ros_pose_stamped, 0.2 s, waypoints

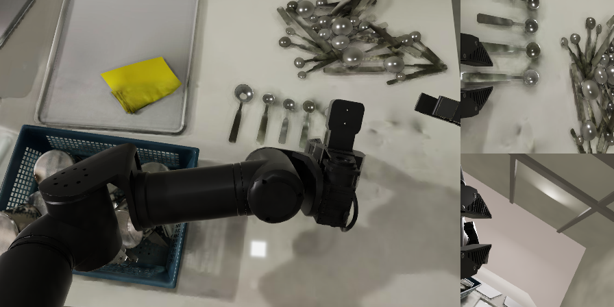R 430 -229 259, 10 94 32, 53 22 -82, 36. L 443 -130 23, 53 -7 -85, -13 -99 0, 29. Camera 154 39 782, 33 3 -95, 8 -100 0
right_pose: {position: {x: 0.4296, y: -0.2289, z: 0.2586}, orientation: {x: -0.570, y: -0.123, z: -0.252, w: 0.772}}
right_gripper: {position: 0.0364}
left_pose: {position: {x: 0.4435, y: -0.1298, z: 0.0226}, orientation: {x: 0.959, y: -0.063, z: 0.277, w: 0.020}}
left_gripper: {position: 0.0287}

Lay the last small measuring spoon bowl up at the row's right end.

right_pose: {position: {x: 0.4296, y: -0.2289, z: 0.2586}, orientation: {x: -0.569, y: -0.122, z: -0.252, w: 0.773}}
right_gripper: {position: 0.0372}
left_pose: {position: {x: 0.4435, y: -0.1301, z: 0.0228}, orientation: {x: 0.958, y: -0.064, z: 0.277, w: 0.019}}
left_gripper: {position: 0.0294}
